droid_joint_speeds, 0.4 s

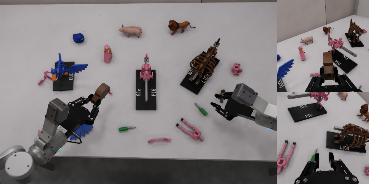R joints 90 77 -121 -105 52 -2 17, 449 -256 107, 54 61 -58, 83 -50 25, 23. L joints -15 79 52 -123 -63 -9 13, 440 125 161, 78 -58 -26, -60 -80 0, 21. Camera 156 -5 848, 41 0 -91, -3 -100 -1

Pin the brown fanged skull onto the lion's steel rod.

[-0.66, -0.14, -0.20, 0.11, 0.50, -0.96, -0.71, 0.70, 0.00, 0.00, 0.00, 0.00, 0.00, 0.00, 0.00, 1.00]
